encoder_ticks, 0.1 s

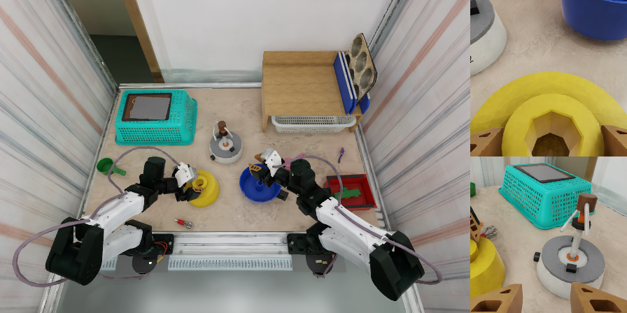R joints 34 50 17 20 -18 -9, 238 -86 185, 60 77 -21, 80 -60 9, 27. L joints -18 61 16 0 41 31, 207 120 76, 31 -79 -52, -93 -37 3, 56. Camera -168 -28 960, 48 1 -88, 0 -100 -1
2438,2615,2245,2281,1842,1942,27,1839,2737,2235,2053,2518,2400,56

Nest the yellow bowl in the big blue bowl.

2447,2671,2276,2351,1865,1946,27,1835,2703,2334,1904,2521,2371,15
